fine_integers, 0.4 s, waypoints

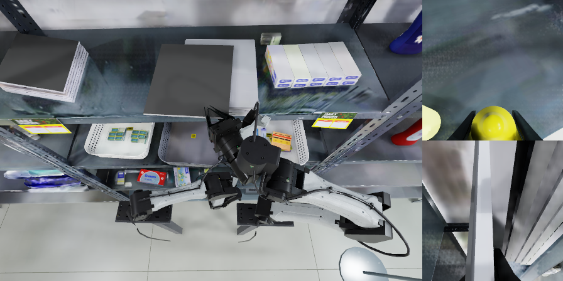R 180 -26 808, 86 50 3, 3 1 -100, 7. L 229 -132 40, 74 -30 -60, -38 -93 -1, 27. Camera -125 -44 1241, 46 3 -89, 3 -100 -2
17956,-2581,80765,-13948,7935,-8252,658,22873,-13165,4002,26204,-5173,13169,2662

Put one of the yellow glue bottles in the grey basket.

18805,-2511,80300,-13958,8307,-8450,0,22875,-13169,4006,26201,-5166,13183,0
